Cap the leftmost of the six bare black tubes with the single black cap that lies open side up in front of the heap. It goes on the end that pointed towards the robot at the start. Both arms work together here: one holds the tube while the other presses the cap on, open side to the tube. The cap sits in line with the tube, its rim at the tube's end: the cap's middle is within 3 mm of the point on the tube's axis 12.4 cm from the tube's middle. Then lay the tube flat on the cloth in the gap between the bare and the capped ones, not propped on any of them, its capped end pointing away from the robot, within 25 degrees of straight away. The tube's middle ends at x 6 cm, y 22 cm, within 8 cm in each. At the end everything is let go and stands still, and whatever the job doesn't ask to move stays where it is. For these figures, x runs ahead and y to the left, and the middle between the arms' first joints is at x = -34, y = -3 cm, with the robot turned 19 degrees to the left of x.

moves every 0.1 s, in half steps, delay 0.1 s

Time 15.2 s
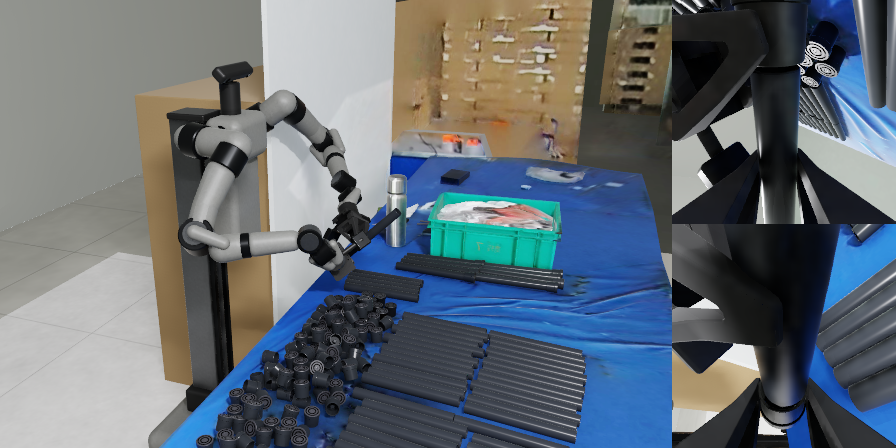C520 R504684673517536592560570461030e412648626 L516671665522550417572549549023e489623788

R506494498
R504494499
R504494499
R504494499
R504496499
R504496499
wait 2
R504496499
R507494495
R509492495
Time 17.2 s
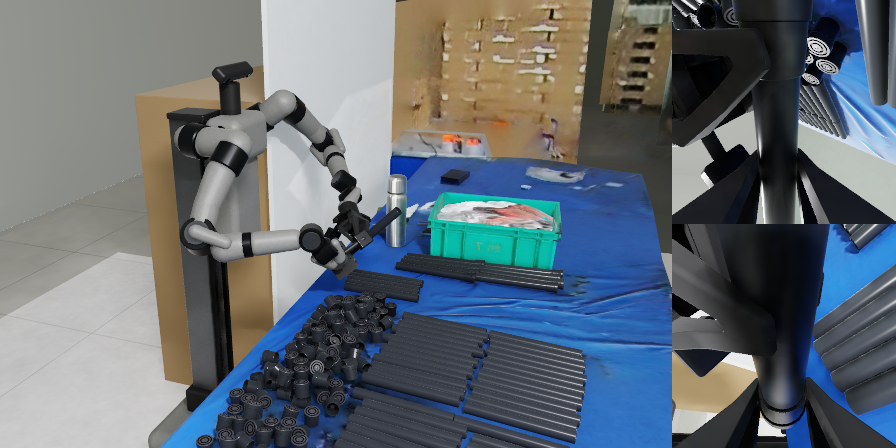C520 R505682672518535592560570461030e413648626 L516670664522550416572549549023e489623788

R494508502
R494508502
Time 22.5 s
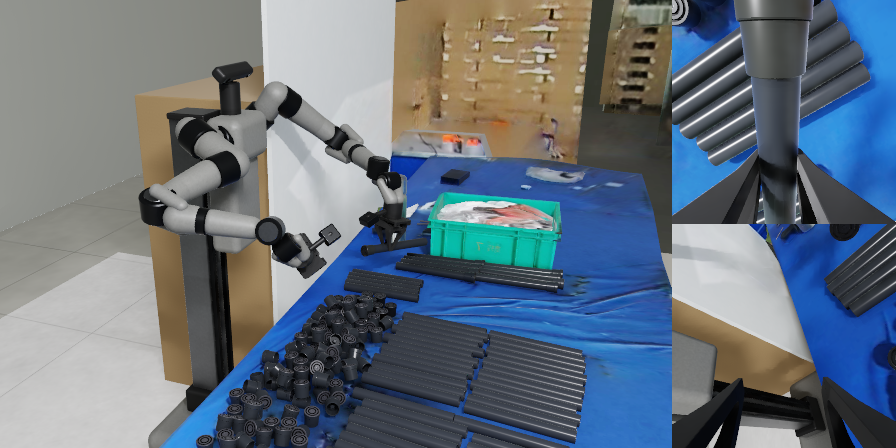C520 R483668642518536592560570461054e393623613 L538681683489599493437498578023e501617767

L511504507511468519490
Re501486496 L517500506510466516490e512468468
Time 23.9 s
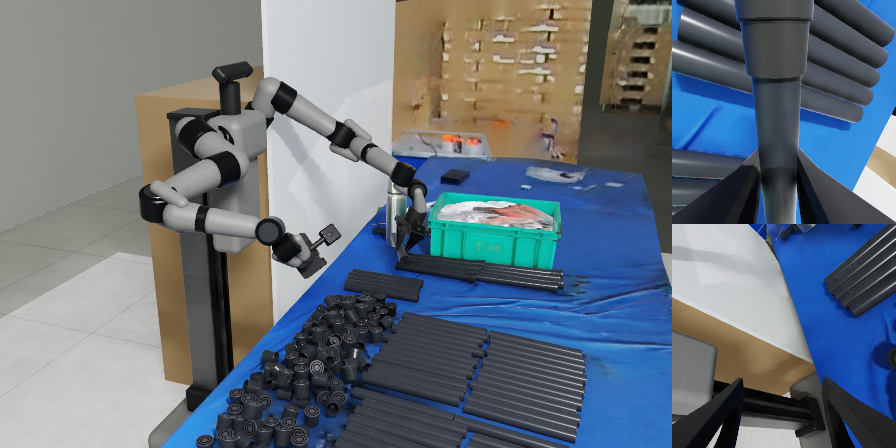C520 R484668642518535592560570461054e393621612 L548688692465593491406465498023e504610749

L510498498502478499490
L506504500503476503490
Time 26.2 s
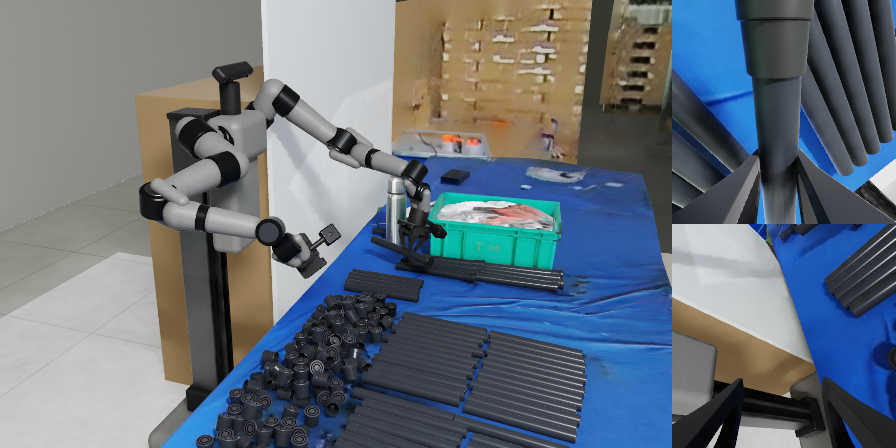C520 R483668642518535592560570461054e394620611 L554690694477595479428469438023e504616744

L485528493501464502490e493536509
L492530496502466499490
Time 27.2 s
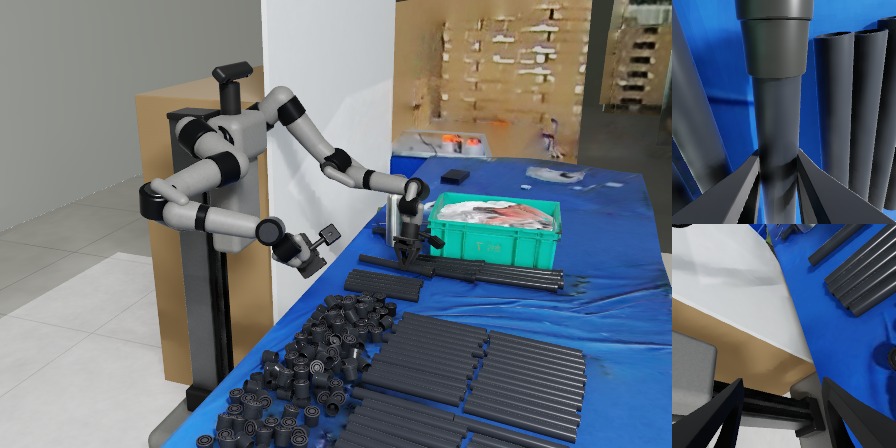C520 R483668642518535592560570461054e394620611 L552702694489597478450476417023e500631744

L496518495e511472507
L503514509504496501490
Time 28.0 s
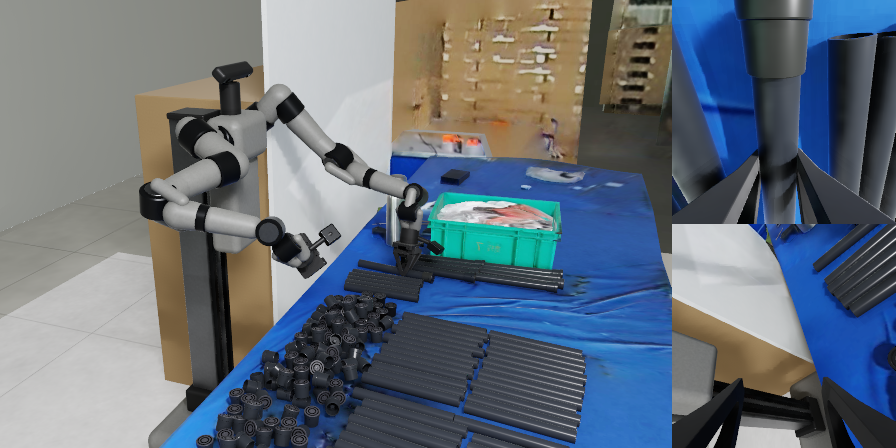C520 R483668642518535592560570461054e394620611 L552706693489597479452477416023e501627743

hold
hold
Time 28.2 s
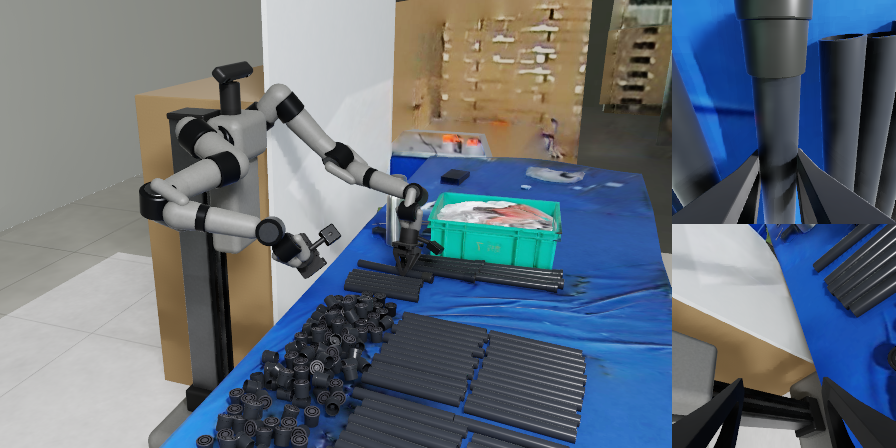C520 R483668642518535592560570461054e394620611 L551706693489597479451476416023e501627743

hold
L498500501500498500517
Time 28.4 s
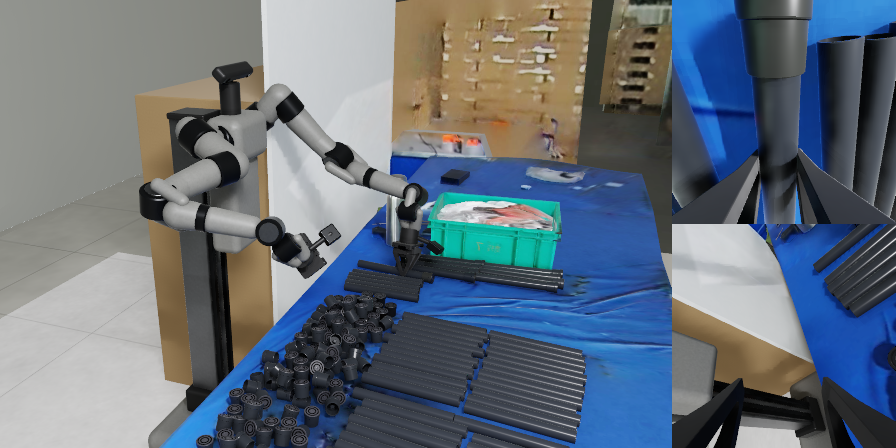C520 R483668642518535592560570461054e394620611 L551706693489597478452476416023e501627743

L500500500499498498517
L501502504501500497515
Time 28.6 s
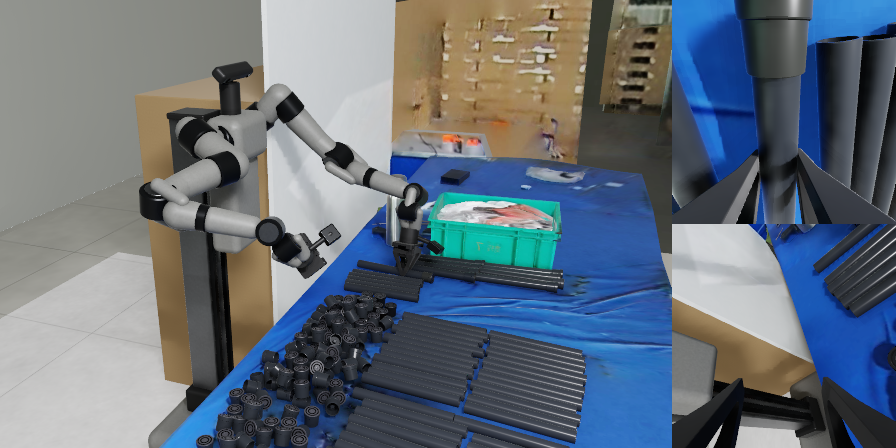C520 R483668642518535592560570461054e394620611 L552705692489597478452475416030e501626743

L499502503
L496504501
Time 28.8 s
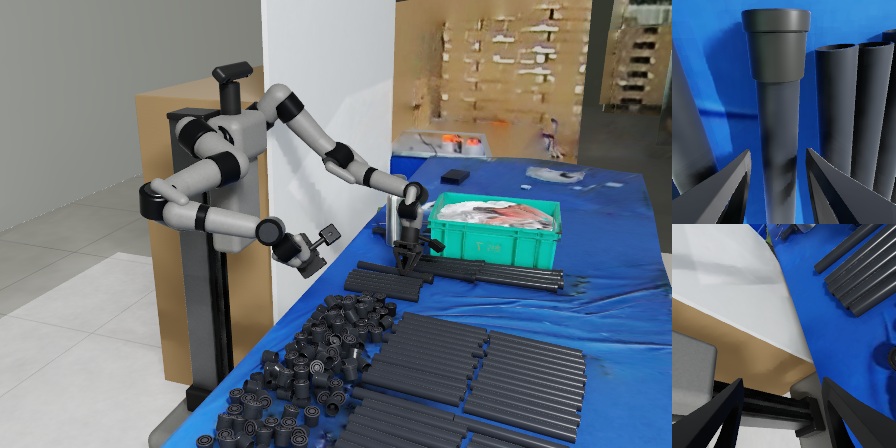C520 R483668642518535592560570461054e394620611 L552704692490597478452476416038e501626744

L496502501
hold
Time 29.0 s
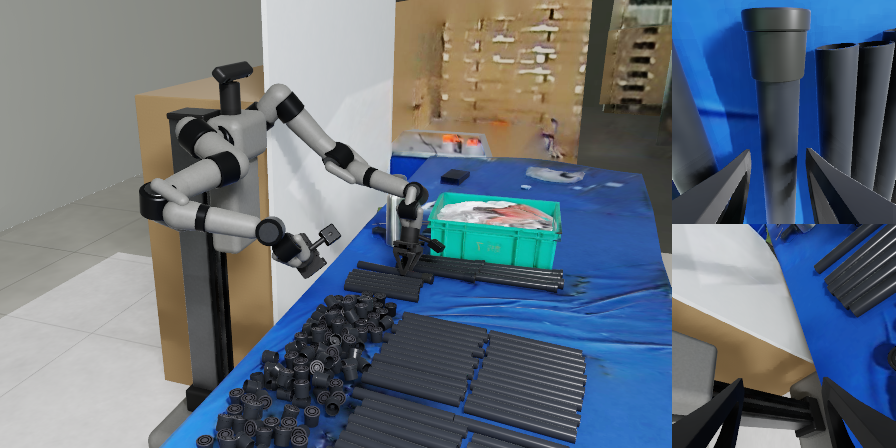C520 R483668642518535592560570461054e394620611 L552705692490597478452476416038e501627744

hold
hold
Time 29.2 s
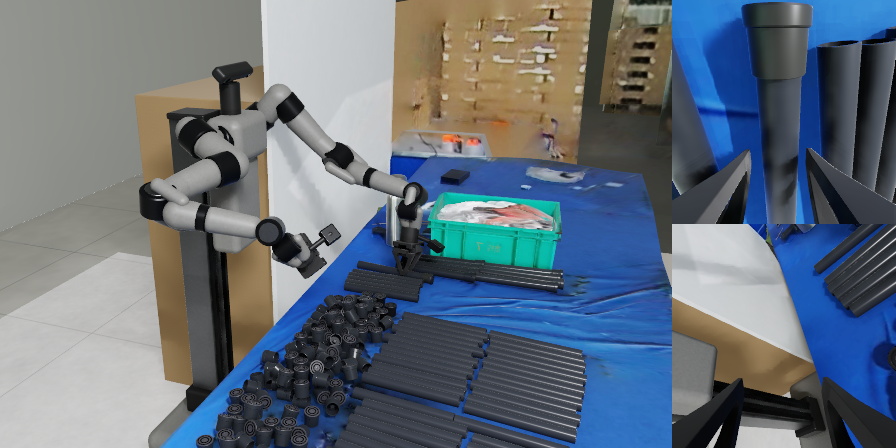C520 R483668642518535592560570461054e394620611 L552705693490597478452476416038e501627744

L501482504497500503500
L505462507493500505500
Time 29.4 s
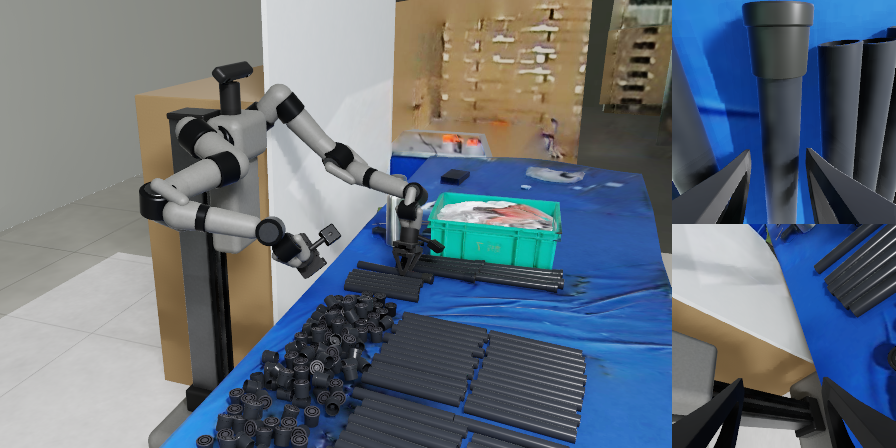C520 R483668642518535592560570461054e394620611 L552705693490597478452475416038e501627744

L508442516491504505500
L511432519489506504500e517450536
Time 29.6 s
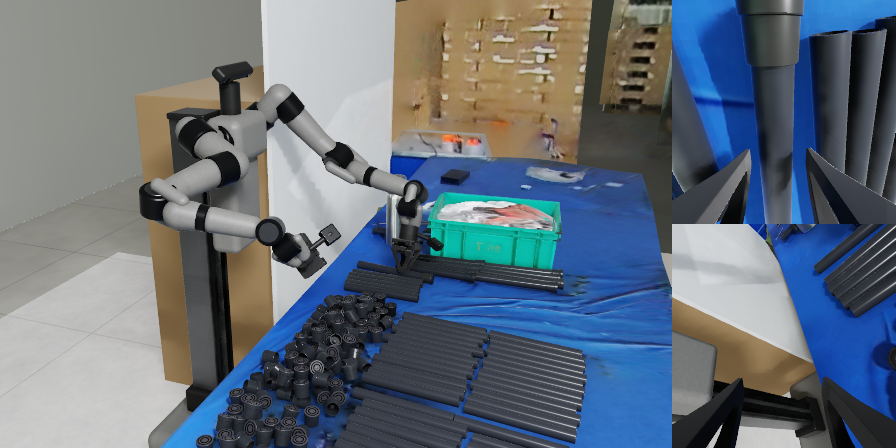C520 R483668642518535592560570461054e394620611 L551702693487596476452472417038e502626746

L515416522485508505500e520432537
L518406527487512505500
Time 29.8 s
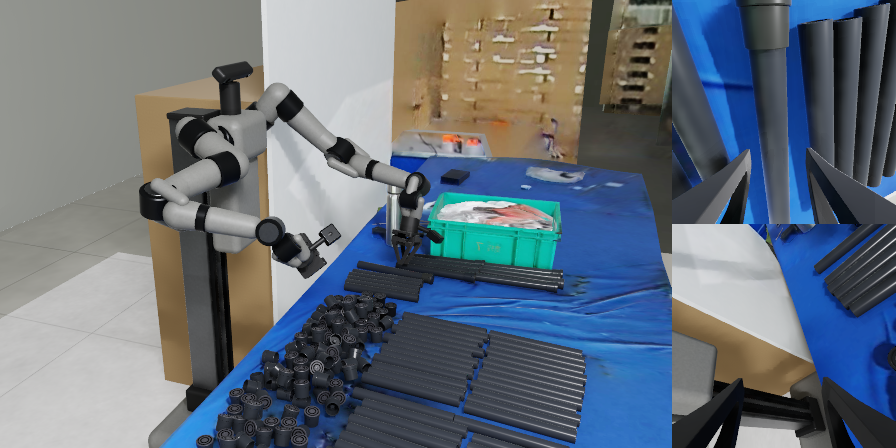C520 R483668642518535592560570461054e394620611 L550695695483594471450467420038e503622750

L514440520494508502500
L508476505
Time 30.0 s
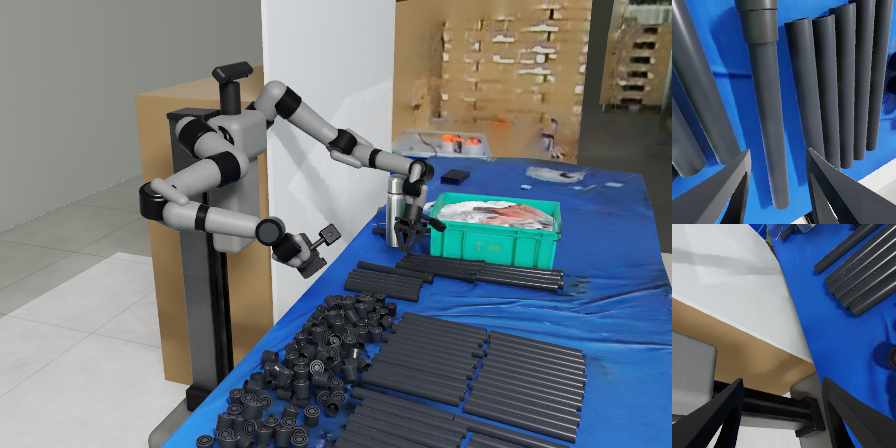C520 R483668642518535592560570461054e394620611 L552687698480593469448463423038e504617753

L501496497
hold
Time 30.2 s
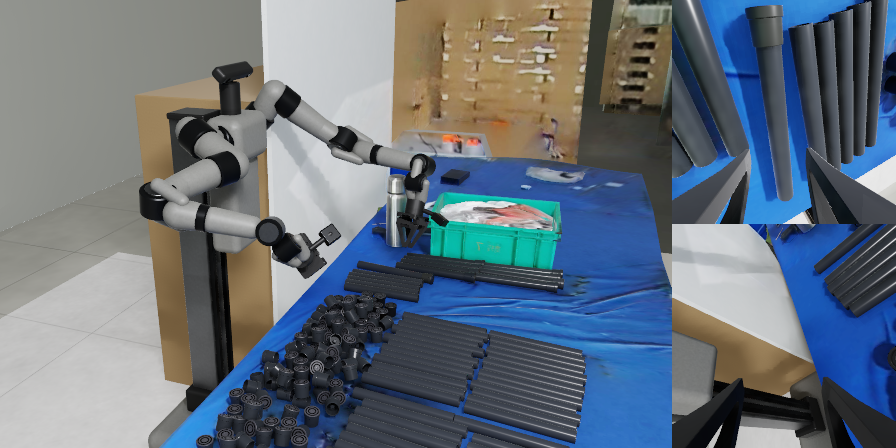C520 R483668642518535592560570461054e394620611 L554685699481593469447464423038e505615753

L499498496
L498496494
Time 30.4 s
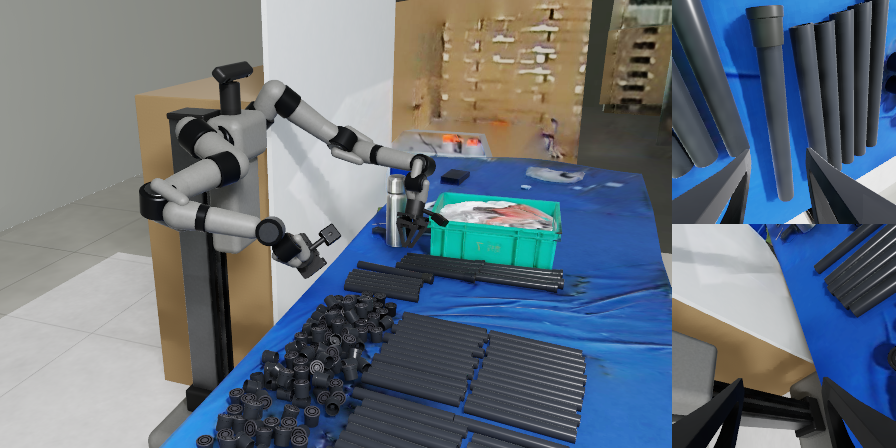C520 R483668642518535592560570461054e394620611 L554685699481593469447464423038e505615753

L499498496
hold
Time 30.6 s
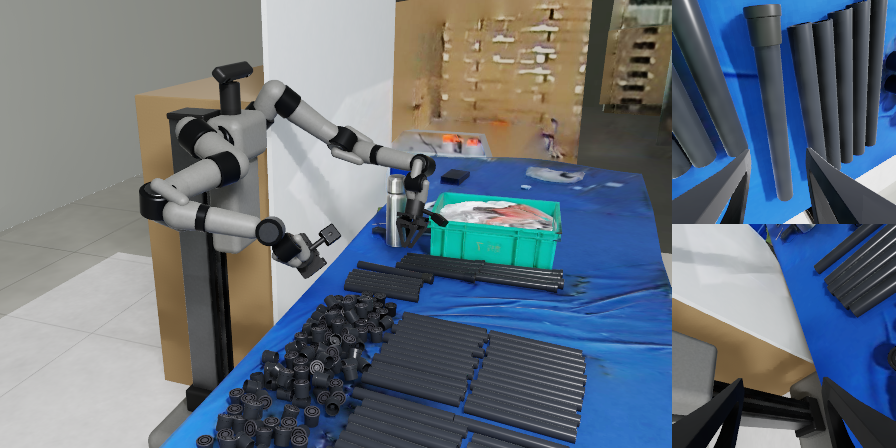C520 R483668642518535592560570461054e394620611 L553685699481593469447464423038e505615753

hold
hold
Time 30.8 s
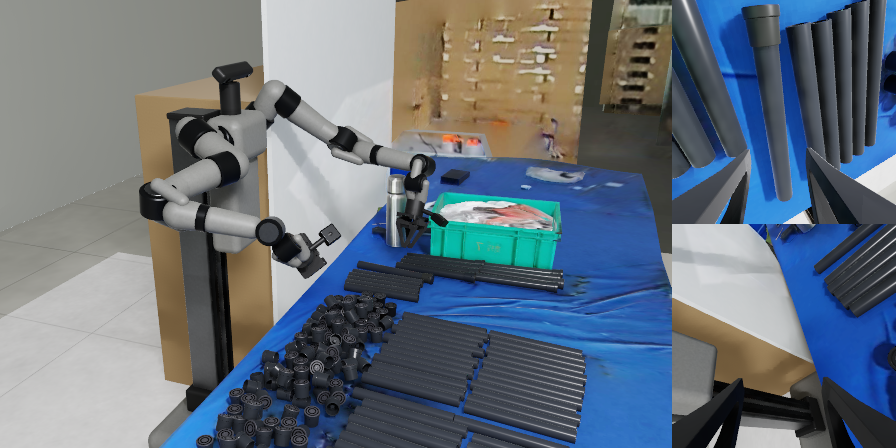C520 R483668642518535592560570461054e394620611 L553685698481593469447464423038e505615753

hold
hold
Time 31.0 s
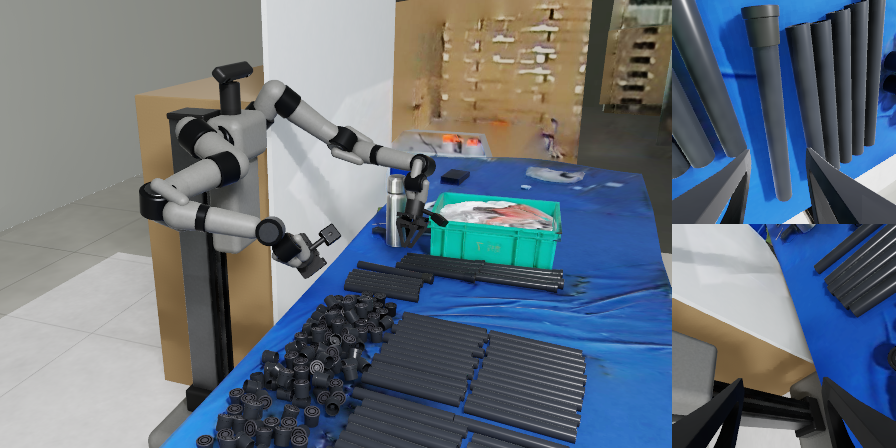C520 R483668642518535592560570461054e394620611 L553685698481593469447464423038e505615753

hold
hold
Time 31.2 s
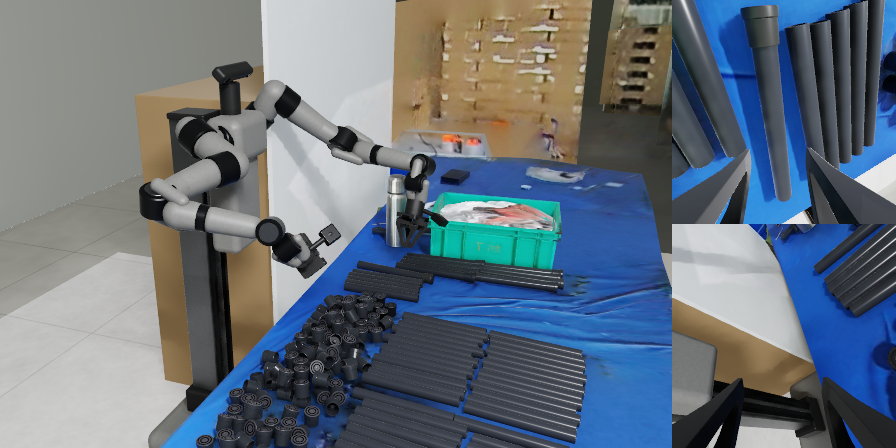C520 R483668642518535592560570461054e394620611 L553685698481593469447463423038e505615753

hold
hold
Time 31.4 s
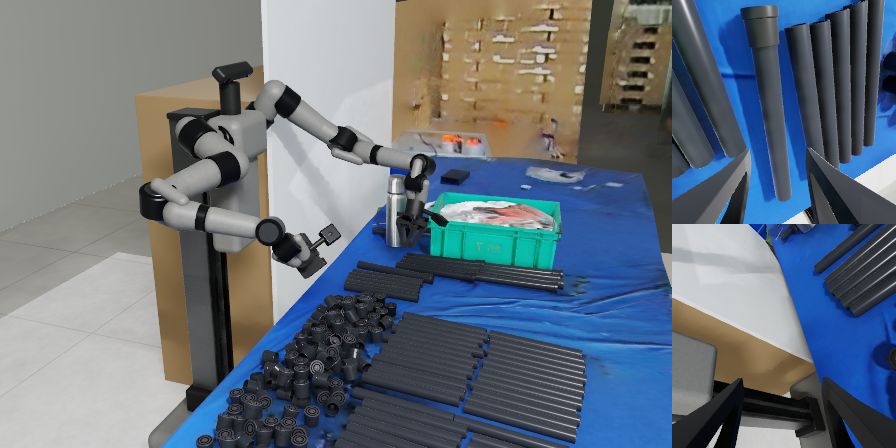C520 R483668642518535592560570461054e394620611 L553685698481593469447463423038e505615753

hold
hold
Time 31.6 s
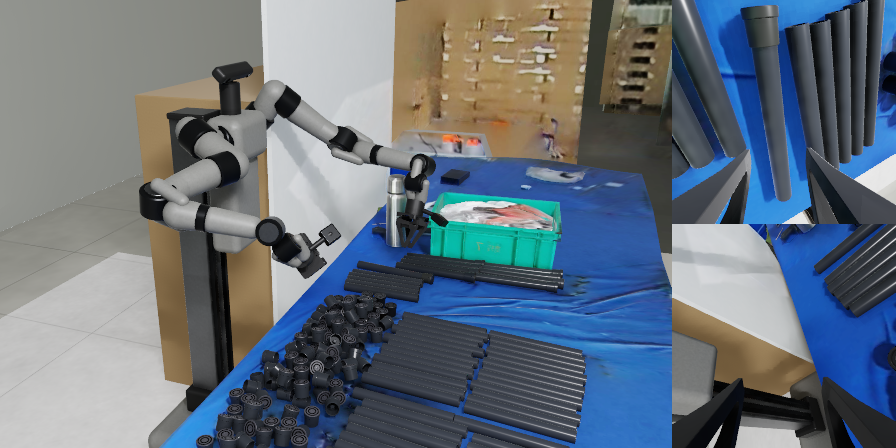C520 R483668642518535592560570461054e394620611 L553685698481593469447463423038e505615753

hold
hold
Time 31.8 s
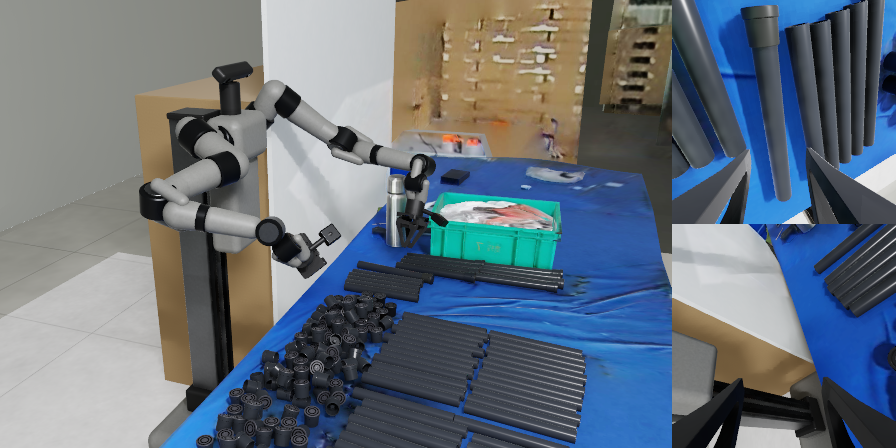C520 R483668642518535592560570461054e394620611 L553685698481593469447463423038e505615753

done
